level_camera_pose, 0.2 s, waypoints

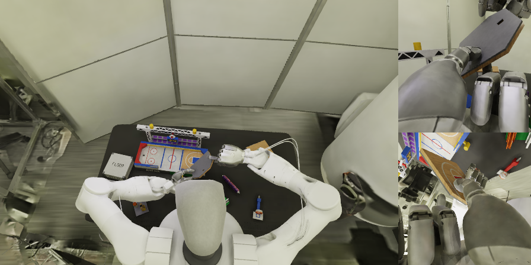R 89 1044 512, -59 75 30, 69 66 -29, 27, tips -49 -72 197, -46 -106 197, -28 -73 99, -8 -77 94, 10 -84 84. L 3 1120 482, 72 -60 34, 69 66 -29, 8, tips -44 84 189, -44 99 187, -28 77 99, -7 79 94, 11 85 83. Camera 1320, 2 84 54, 100 -2 0
R522761378441575530569566471027t500500500i500500500m500500500r500500500l500500500 L501780370572440534569566471008t500500500i500500500m500500500r500500500l500500500

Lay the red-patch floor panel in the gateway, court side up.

R520764379440574532569567472029 L501780370573440534569566471000
